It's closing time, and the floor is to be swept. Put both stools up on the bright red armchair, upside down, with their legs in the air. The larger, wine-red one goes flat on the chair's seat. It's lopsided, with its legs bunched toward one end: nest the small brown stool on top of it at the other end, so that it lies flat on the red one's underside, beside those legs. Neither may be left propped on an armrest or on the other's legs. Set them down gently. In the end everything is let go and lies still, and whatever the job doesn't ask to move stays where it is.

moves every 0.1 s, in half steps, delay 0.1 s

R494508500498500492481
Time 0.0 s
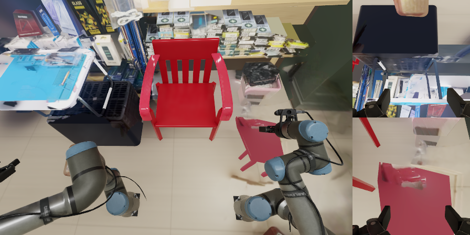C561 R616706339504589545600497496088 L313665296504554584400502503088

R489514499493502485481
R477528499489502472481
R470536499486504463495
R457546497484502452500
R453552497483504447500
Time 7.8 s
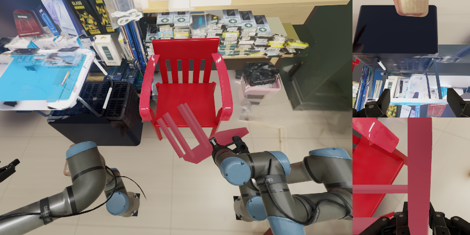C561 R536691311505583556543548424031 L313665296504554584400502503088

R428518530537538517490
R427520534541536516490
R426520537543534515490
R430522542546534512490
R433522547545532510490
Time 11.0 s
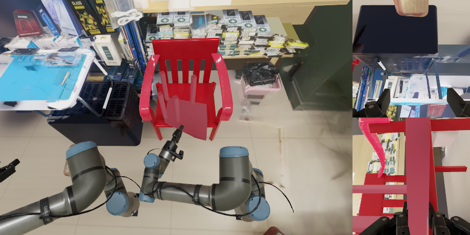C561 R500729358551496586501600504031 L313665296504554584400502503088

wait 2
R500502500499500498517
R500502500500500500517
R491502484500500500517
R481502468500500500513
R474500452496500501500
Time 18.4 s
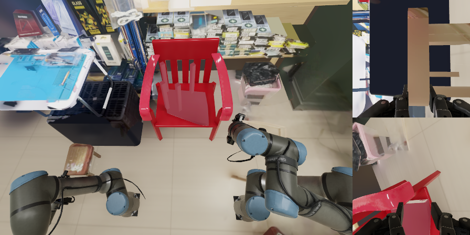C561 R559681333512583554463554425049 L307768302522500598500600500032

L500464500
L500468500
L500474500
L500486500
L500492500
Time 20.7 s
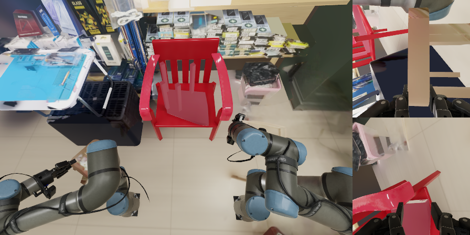C561 R559681333512583554463554425049 L350719306551560562442577473032

L605410525485536543490
L603412525487536544490
L604412523490534545490
L606414520492534545490
L605416518494536546490
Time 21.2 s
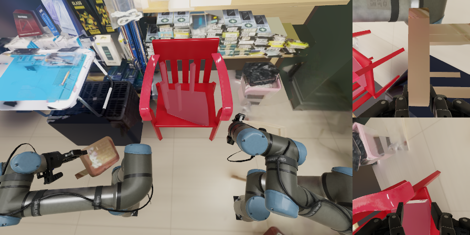C561 R559681333512583554463554425049 L375699312540582541414549487032

L605416518496536546490
L602418517500536544490
L602418515502536544490
L599422514504538545490
L595424513508540544490
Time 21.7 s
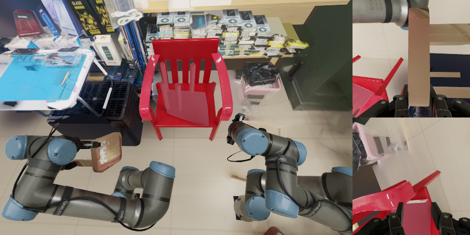C561 R559681333512583554463554425049 L399680316519593531402515515032

L588432513511542541490
L584438512512542538490
L583450509514542535490
L580456506518544534490
L576464500519544532490
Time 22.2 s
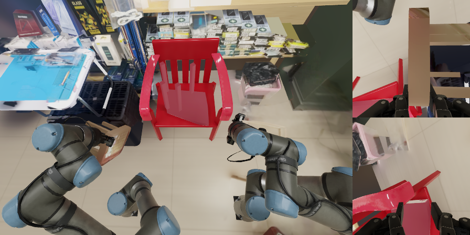C561 R559681333512583554463554425049 L419667317502593537413483546032

L577468496523544530490
L575474490524542530490
L574478488526544529490
L575484486528544527490
L578488487529544524490
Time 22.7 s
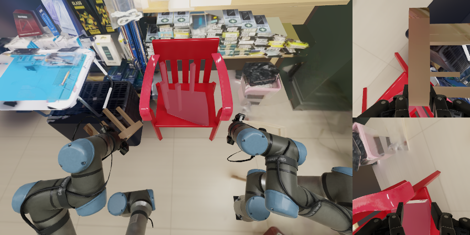C561 R559681333512583554463554425049 L435661315497585553438457565032

L583498490532544521490
L588504492533544519490
L597514495535542518490
L604518497537542515490
L615528504538540513490
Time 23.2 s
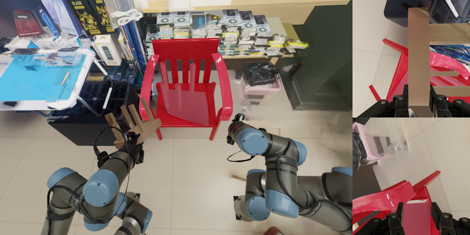C561 R559681333512583554463554425049 L455662313506569573471432567032

L620534507540540512490
L625544514539536510490
L620548520539532508490
L614554528535526505490
L609554532535522503490
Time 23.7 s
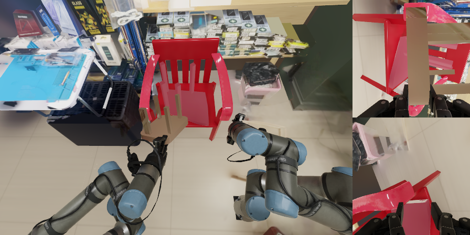C561 R559681333512583554463554425049 L486672316527543586496411545032

L601556539532516502490
L597556544532512502490
L590562557530506501490
L588564568530504501490
L580570583528498501490
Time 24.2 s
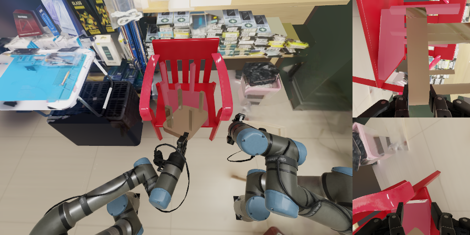C561 R559681333512583554463554425049 L508686328534521592500403522032

L575574593528494501490
L567572594525490500490
L561566590523490499490
L547554573517490501490
L535550562513492500490
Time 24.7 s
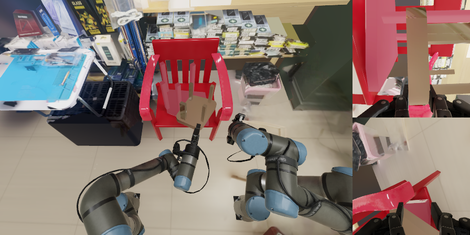C561 R559681333512583554463554425049 L523702348528504596500400504032

L521536544508494499490
L513530534506496500490
L505512515
L500504506
L498496501
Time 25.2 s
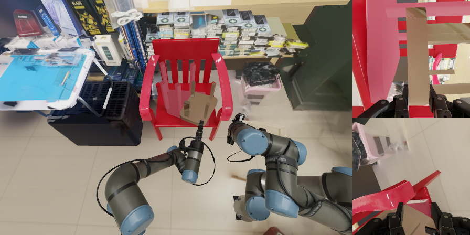C561 R559681333512583554463554425049 L527708354526500597501400500032

L498496501
L498496501
L498496501
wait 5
L501512504502500499490
L501524508504500499490
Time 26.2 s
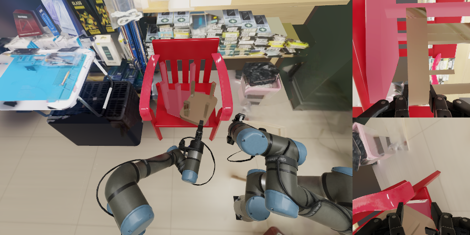C561 R559681333512583554463554425049 L526708354526499597500400499032

L502542514506500498490
L503552516508500499490
L503550510
L503540503
L502528499
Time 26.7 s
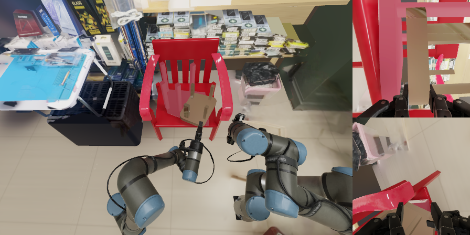C561 R559681333512583554463554425049 L527717357525494597499400494032

L502528499
L499516498
L499510498
L499506498
hold
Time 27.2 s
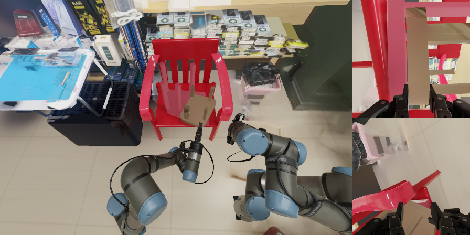C561 R559681333512583554463554425049 L527720357525494597500400494032

L502504499
L502504499
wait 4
L500502500498500501517
L500502500498500501517
L494502483500500500517
L491500465500500500510
L480502433
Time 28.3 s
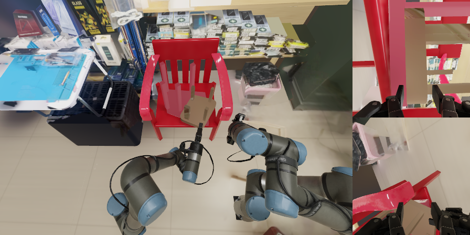C561 R559681333512583554463554425049 L527721355526495597500400495048

L472500414
L449474428
L434448459
L437444483
L455462490
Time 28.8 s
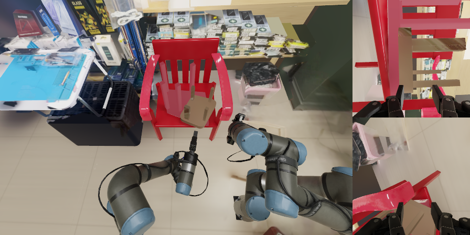C561 R559681333512583554463554425049 L515713341526495597500400495048

L477484495
L491494499
hold
hold
hold
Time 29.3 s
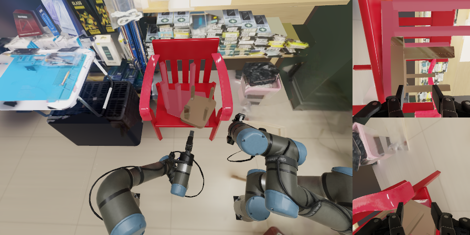C561 R559681333512583554463554425049 L513711340526495597500400495048

hold
hold
hold
hold
hold
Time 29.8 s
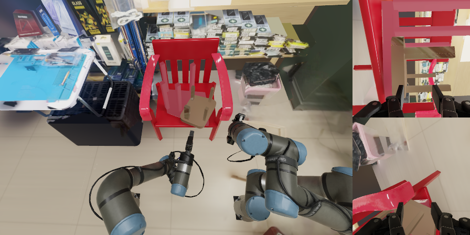C561 R559681333512583554463554425049 L513711340525495597500400495048

hold
hold
hold
hold
hold
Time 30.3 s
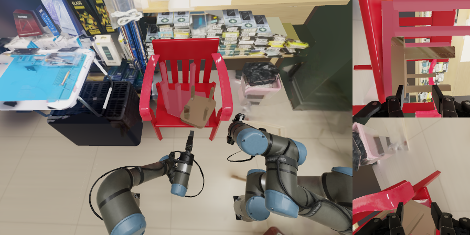C561 R559681333512583554463554425049 L513711340525495597500400495048

done
